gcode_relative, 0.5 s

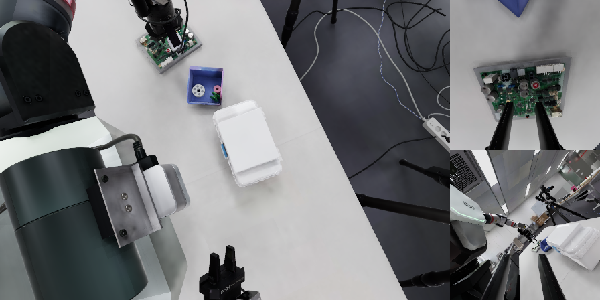R 115 -157 261, 40 88 25, 70 -11 -71, 42. L 216 547 71, 0 0 -100, -99 -13 0, 33. Camera 182 -23 918, 6 14 -99, 91 -40 0

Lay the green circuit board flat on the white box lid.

T1 G91 G1 X0.0 Y0.0 Z0.0 A0.0 B0.0 C0.0 S42.4
T2 G91 G1 X1.0 Y-2.2 Z-17.6 A0.1 B0.0 C-0.2 S30.6
